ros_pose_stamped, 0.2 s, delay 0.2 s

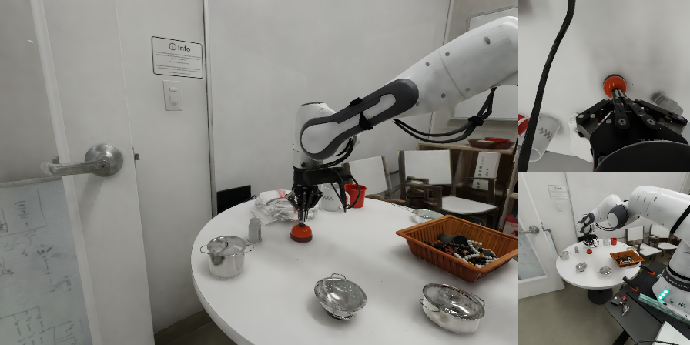R 797 -29 70, 4 -2 -100, 45 89 0, 0. Camera 430 639 403, 61 -75 -25, -78 -63 1
pose: {position: {x: 0.7973, y: -0.0294, z: 0.0700}, orientation: {x: 0.233, y: 0.972, z: -0.006, w: 0.022}}
gripper: {position: 0.0000}

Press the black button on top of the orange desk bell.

pose: {position: {x: 0.8037, y: -0.0323, z: 0.0530}, orientation: {x: 0.236, y: 0.971, z: -0.003, w: 0.026}}
